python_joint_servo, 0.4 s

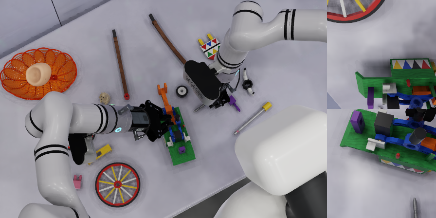R joints 51 100 -134 -65 -112 -67 131, 327 -105 15, -2 17 -98, 100 6 -1, 21. L joints -46 -101 109 48 87 79 96, 313 25 94, -18 -68 -71, 96 -26 1, 10. Camera 14 224 1205, 28 -17 -94, -53 -85 0
right.servo_j([0.895, 1.753, -2.331, -1.128, -1.959, -1.169, 2.293])
right.gripper.move(0.021)
left.servo_j([-0.797, -1.766, 1.901, 0.833, 1.518, 1.377, 1.680])
left.gripper.move(0.010)

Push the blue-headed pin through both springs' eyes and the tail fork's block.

right.servo_j([0.895, 1.756, -2.331, -1.122, -1.960, -1.168, 2.282])
right.gripper.move(0.000)
left.gripper.move(0.000)
